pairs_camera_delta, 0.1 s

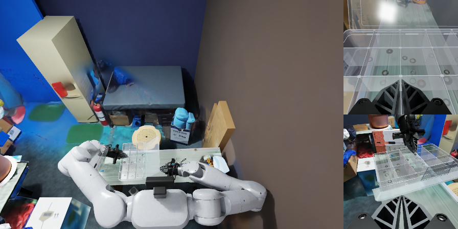R -80 355 1044, -87 11 49, 27 -72 64, 0. L -330 314 1181, 78 35 52, 7 77 -63, 2. Camera 1220, 2 -64 -77

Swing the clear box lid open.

R: position x=-49 y=-26 z=-34 rotation rx=+0.4 ry=+1.1 rz=-3.5 | L: position x=+0 y=+0 z=+0 grip=-2
